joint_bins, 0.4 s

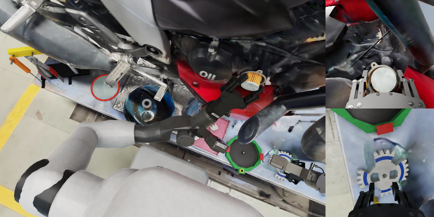R joints -27 69 3 -106 -22 14 57, 312 -430 57, 24 0 -97, 97 -1 24, 35. L joints -24 18 67 -97 34 -8 53, 387 -88 443, 52 -40 76, 1 -88 -47, 54. Camera 106 39 904, 28 12 -95, 38 -92 0

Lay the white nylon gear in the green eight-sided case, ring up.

128 128 128 128 128 128 128 119 135 132 132 116 134 136 129 180
